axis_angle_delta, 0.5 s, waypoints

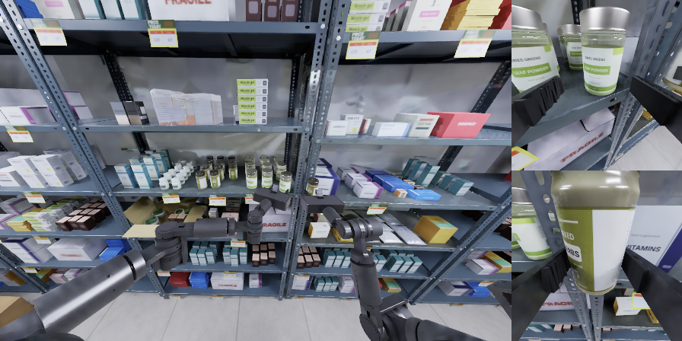R 691 -300 47, 98 0 -17, 0 -100 0, 55. L 722 -134 46, 87 -46 -17, -46 -89 1, 80. Base. Camera 52 0 496, 89 0 -45, 0 -100 0

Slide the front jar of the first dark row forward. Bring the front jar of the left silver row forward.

right position: 0.4 17.5 -0.2; rotation: -0.01 0.01 1.00 10.5; gripper: 4.8
left position: -0.6 18.1 0.0; rotation: 0.03 -0.01 1.00 10.3; gripper: 8.0
base: 0.0 0.0 0.0
